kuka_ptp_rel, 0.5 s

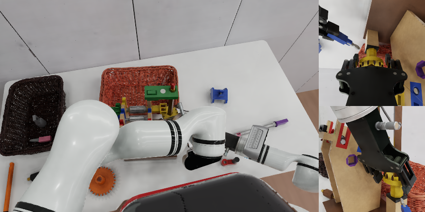R joints 8 86 -156 -62 -155 48 -164, 336 -136 108, 63 74 -26, 76 -65 0, 9. L joints -102 -117 154 63 -58 -74 71, 381 -61 135, 50 4 -86, -9 100 0, 59. Camera 112 38 792, 44 -10 -89, -21 -98 0

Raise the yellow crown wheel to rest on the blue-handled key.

R: GRIP(0.0)
L: PTP_REL {A1 0.22, A2 0.09, A3 0.20, A4 0.25, A5 0.16, A6 0.23, A7 -0.29}
L: GRIP(46.2)
